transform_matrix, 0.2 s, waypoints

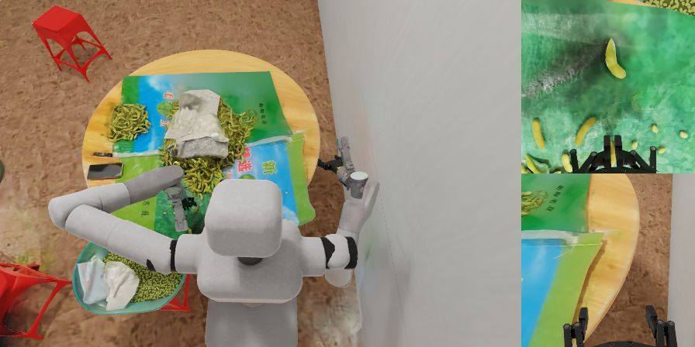R 460 -332 127, 77 20 -61, 25 -97 0, 70. L 278 281 32, -3 0 -100, -22 98 1, 5. Camera -159 -13 1212, 45 -2 -89, -1 -100 2
right matrix: 0.588 0.254 0.768 0.460 0.153 -0.967 0.203 -0.332 0.794 -0.002 -0.607 0.127; gripper: 0.070
left matrix: -0.976 -0.216 -0.026 0.278 -0.216 0.976 0.000 0.281 0.026 0.006 -1.000 0.032; gripper: 0.005

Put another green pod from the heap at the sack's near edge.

left matrix: -0.911 -0.405 -0.076 0.226 -0.404 0.914 -0.033 0.300 0.083 0.000 -0.997 0.028; gripper: 0.001
